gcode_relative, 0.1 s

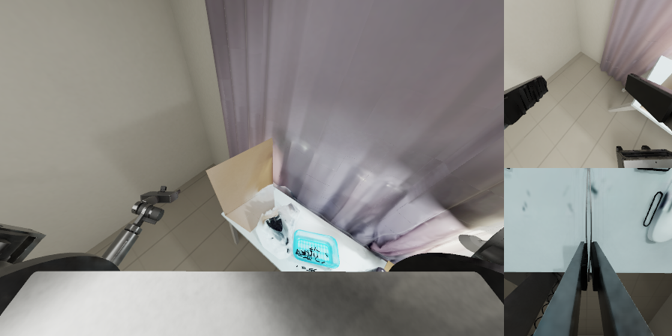R 47 -472 15, 0 0 -100, -66 -75 0, 5. L 635 530 363, 74 0 -67, 0 -100 0, 96. Base. Camera 61 0 1237, 66 1 -75, 0 -100 -1

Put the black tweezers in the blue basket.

T1 G91 G1 X0.0 Y0.0 Z0.0 A0.0 B0.0 C0.1 S0.0
T2 G91 G1 X0.0 Y0.0 Z0.0 A0.0 B0.0 C0.0 S95.7
